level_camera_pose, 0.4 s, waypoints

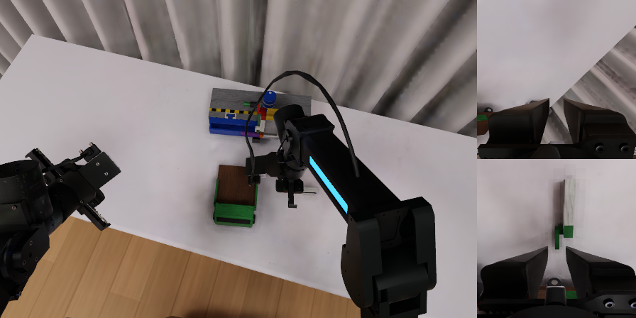R 120 727 250, 0 100 0, -6 0 -100, 21. L -275 563 211, 7 70 71, -57 -55 61, 16. Camera 763, 0 92 39, 100 0 0
R530682313500600500494500400021 L431641303507570571443445561016

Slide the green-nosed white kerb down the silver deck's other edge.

R530686313500600500493500400021 L431641303507570571443445561017
